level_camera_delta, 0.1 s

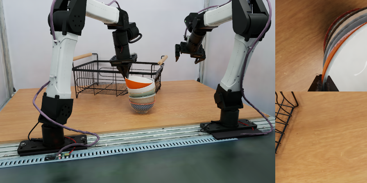R 235 172 1196, -12 74 67, 99 12 5, 92. L -46 220 1027, 13 98 17, 96 -8 -27, 3. Camera 371, 0 26 96, 100 0 0

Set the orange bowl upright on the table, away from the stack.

R486498482500484493500 L498474499500500500497
